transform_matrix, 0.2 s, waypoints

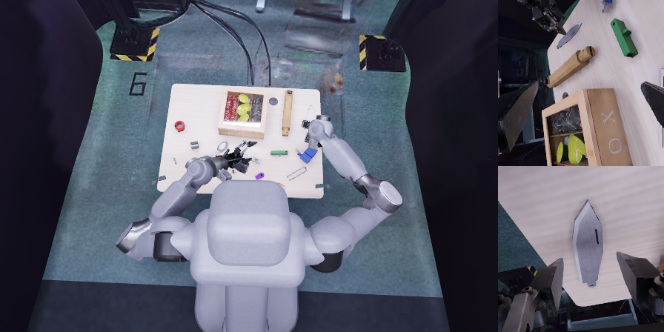R 617 -286 46, 52 -5 -86, 14 99 2, 51. L 412 -6 177, 52 -68 -51, -52 22 -82, 88. Camera -40 0 1374, 30 1 -95, 4 -100 0
right matrix: -0.846 0.135 0.515 0.617 0.128 0.991 -0.050 -0.286 -0.517 0.024 -0.856 0.046; gripper: 0.051
left matrix: -0.675 -0.523 0.520 0.412 -0.696 0.220 -0.683 -0.006 0.243 -0.823 -0.513 0.177; gripper: 0.088

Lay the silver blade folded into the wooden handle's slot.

right matrix: -0.852 0.127 0.509 0.620 0.115 0.992 -0.055 -0.286 -0.511 0.012 -0.859 0.040
left matrix: -0.689 -0.512 0.513 0.414 -0.689 0.243 -0.683 -0.012 0.225 -0.824 -0.520 0.176
